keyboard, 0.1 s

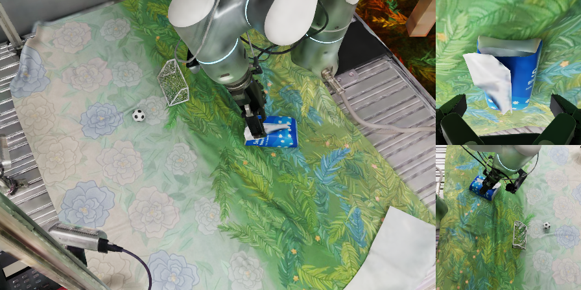R 151 934 564, 43 90 -3, 5 1 100, 93. Camera 1002, 3 89 46, 100 -3 0

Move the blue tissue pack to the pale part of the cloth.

> a1 s1
